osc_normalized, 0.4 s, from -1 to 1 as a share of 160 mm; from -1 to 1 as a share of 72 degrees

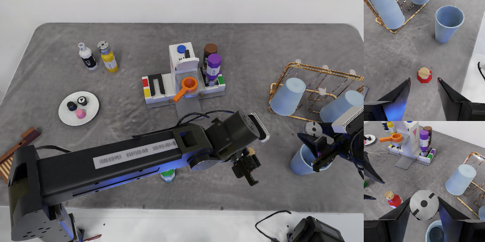R 233 -289 223, 64 46 -62, 58 -81 0, 39. L 205 -151 161, 25 -56 -79, -91 -42 1, 45. Camera -1 -3 726, 46 2 -89, 2 -100 -1

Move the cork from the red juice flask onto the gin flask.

[0.000, 0.000, 0.000, 0.000, 0.000, 0.000, 1.00, 0.051, -0.107, -0.145, 0.000, 0.000, 0.000, 0.06]
